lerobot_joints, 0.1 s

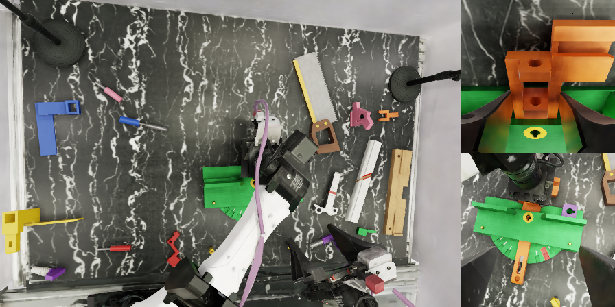R joints 51 69 67 -36 28 27, 263 -82 244, 80 24 -54, 23 -97 -9, 91. L joints -39 146 135 -71 -7 -41, 385 -14 24, 18 0 -98, 4 -100 1, 48. Camera 458 179 723, -6 -18 -98, 2 -98 18
{"right_j1.pos": 50.7, "right_j2.pos": 69.2, "right_j3.pos": 66.8, "right_j4.pos": -35.5, "right_j5.pos": 28.1, "right_j6.pos": 26.6, "right_grip.pos": 100, "left_j1.pos": -39.3, "left_j2.pos": 146.2, "left_j3.pos": 134.8, "left_j4.pos": -70.5, "left_j5.pos": -7.4, "left_j6.pos": -41.2, "left_grip.pos": 53}

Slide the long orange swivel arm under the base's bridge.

{"right_j1.pos": 50.7, "right_j2.pos": 69.2, "right_j3.pos": 66.8, "right_j4.pos": -35.5, "right_j5.pos": 28.1, "right_j6.pos": 26.6, "right_grip.pos": 100, "left_j1.pos": -39.3, "left_j2.pos": 146.1, "left_j3.pos": 134.7, "left_j4.pos": -70.5, "left_j5.pos": -7.4, "left_j6.pos": -41.1, "left_grip.pos": 46}
